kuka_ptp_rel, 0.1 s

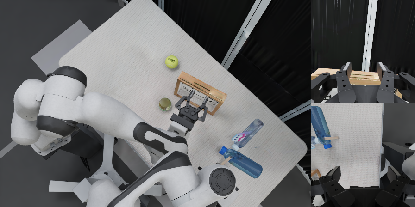R joints -7 -44 -13 -148 -9 106 30, 302 -380 344, 2 1 -100, -100 0 -2, 85. L joints -47 25 -9 -119 107 97 165, 540 -142 259, 96 29 1, 28 -95 10, 48. Camera 175 -276 1430, 18 19 -97, 73 -68 0

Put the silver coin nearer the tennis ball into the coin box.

L: PTP_REL {A1 -1.25, A2 -0.26, A3 1.02, A4 -0.19, A5 -0.49, A6 0.13, A7 0.00}
L: GRIP(48.3)
